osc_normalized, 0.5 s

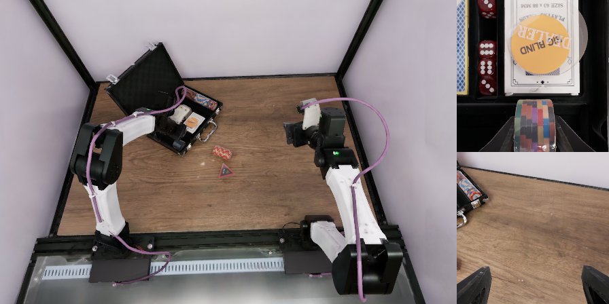R 322 -271 232, 83 23 -52, 26 -96 0, 69. L 435 135 44, 38 -26 -89, -57 -82 0, 24. Camera -162 -44 923, 49 -1 -87, -4 -100 -1

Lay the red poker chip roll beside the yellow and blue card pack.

[0.002, -0.003, 0.000, 0.000, 0.000, 0.000, -0.57, 0.003, -0.001, 0.007, 0.003, -0.002, -0.002, -0.27]
